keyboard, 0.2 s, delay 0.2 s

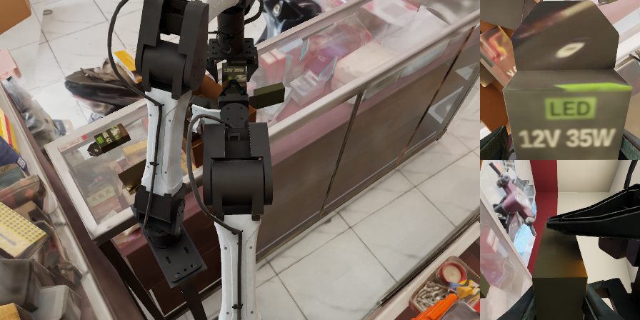R -16 659 647, -4 3 100, -1 -100 3, 27. L -19 654 684, 0 100 -1, 100 0 3, 73. Camera 957, 0 83 56, 100 0 0

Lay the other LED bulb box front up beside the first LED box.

R> a1 f2 z18 L> a1 r1 w1 x26
